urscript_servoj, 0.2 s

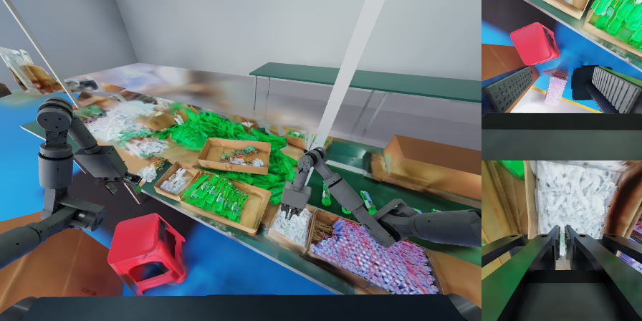R joints -62 90 78 -98 25 115 60, 447 -215 95, -1 -1 -100, -39 -92 1, 7. L joints 37 80 -91 -110 -54 148 -54, 431 417 295, 2 -2 -100, -3 -100 2, 81. Torso joints 154. Base. Camera 56 0 774, 75 0 -66, 0 -100 -1
servoj([-1.0878, 1.5681, 1.3671, -1.7057, 0.4349, 2.0116, 1.0424]) # right
rq_move(234) # right
servoj([0.6519, 1.4035, -1.5842, -1.9247, -0.9373, 2.5911, -0.9477]) # left
rq_move(0) # left
set_torso([0.154])
set_base([0.000, 0.000, 0.0000])

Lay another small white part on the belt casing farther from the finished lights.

servoj([-1.0995, 1.4929, 1.4383, -1.8264, 0.5196, 2.0998, 1.0351]) # right
rq_move(255) # right
set_base([0.000, 0.000, 0.0015])
